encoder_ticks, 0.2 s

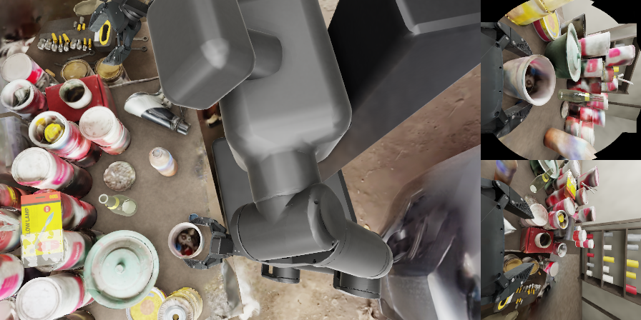R joints 26 -12 -32 -156 -3 70 41, 375 -335 431, 80 20 -57, 27 -96 3, 108. L joints 38 19 -12 -83 7 -31 -2, 250 192 156, 89 -29 -35, -31 -95 1, 106. Camera 75 241 1175, -5 -26 -96, -98 17 0
2342,1907,1689,273,2019,2848,2519,108,2481,2269,1907,1102,2130,1694,2024,106

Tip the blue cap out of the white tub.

2342,1907,1689,273,2019,2848,2519,108,2479,2258,1897,1093,2113,1701,2035,65
